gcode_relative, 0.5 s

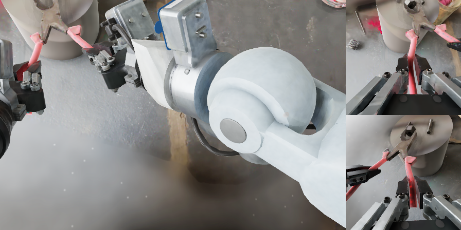R 466 151 177, 27 65 -71, 77 -59 -25, 11. L 425 222 171, 67 2 -74, 19 -97 15, 11. Camera 286 73 689, 21 -12 -97, 20 -97 16

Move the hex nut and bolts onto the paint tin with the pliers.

T1 G91 G1 X7.4 Y-3.9 Z-2.8 A1.1 B0.0 C6.0 S0.0
T2 G91 G1 X1.0 Y7.7 Z-2.9 A-0.2 B-0.6 C-6.1 S0.0
